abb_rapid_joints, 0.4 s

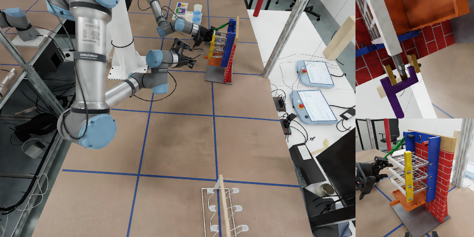R joints 32 -93 117 -19 86 27, 440 -236 276, 58 65 -50, 74 -67 0, 32. L joints -26 -122 -85 -124 -38 41, 634 190 158, 94 11 -33, -35 35 -87, 66. Camera 403 -1124 972, -2 58 -82, 100 6 1
T_ROB_R: MoveAbsJ [32.4,-92.5,117.3,-19.5,86.4,26.6], vmax, fine, tool0;
T_ROB_R: g_MoveTo 31.6;
T_ROB_L: MoveAbsJ [-25.8,-122.1,-84.6,-123.8,-38.4,41.5], vmax, fine, tool0;
T_ROB_L: g_MoveTo 65.8;

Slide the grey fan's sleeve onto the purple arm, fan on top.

T_ROB_R: g_MoveTo 32.0;
T_ROB_L: MoveAbsJ [-32.1,-127.5,-93.7,-79.6,-67.9,69.5], vmax, fine, tool0;
T_ROB_L: g_MoveTo 86.9;
